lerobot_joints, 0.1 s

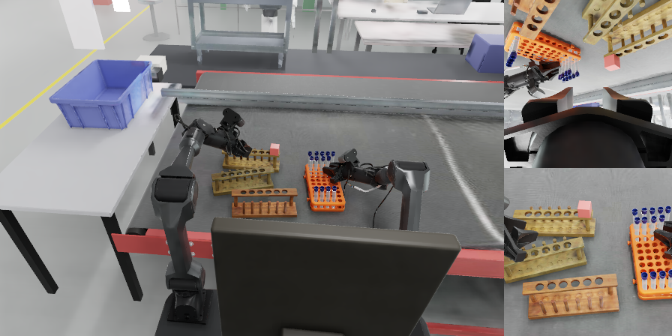R joints -7 125 -72 -70 -52 40, 527 -199 61, 68 66 -31, -70 72 1, 18. L joints -4 90 -81 -45 53 64, 403 139 254, 50 -62 -61, 78 63 1, 36. Camera -548 135 927, 78 -2 -63, -2 -100 0
{"right_j1.pos": -7.4, "right_j2.pos": 125.1, "right_j3.pos": -72.2, "right_j4.pos": -70.4, "right_j5.pos": -51.8, "right_j6.pos": 39.6, "right_grip.pos": 22, "left_j1.pos": -3.6, "left_j2.pos": 90.1, "left_j3.pos": -80.7, "left_j4.pos": -45.5, "left_j5.pos": 52.6, "left_j6.pos": 64.2, "left_grip.pos": 44}

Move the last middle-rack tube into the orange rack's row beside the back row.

{"right_j1.pos": -9.4, "right_j2.pos": 123.2, "right_j3.pos": -69.9, "right_j4.pos": -71.6, "right_j5.pos": -52.8, "right_j6.pos": 39.2, "right_grip.pos": 22, "left_j1.pos": -3.6, "left_j2.pos": 90.1, "left_j3.pos": -80.7, "left_j4.pos": -45.5, "left_j5.pos": 52.6, "left_j6.pos": 64.2, "left_grip.pos": 44}
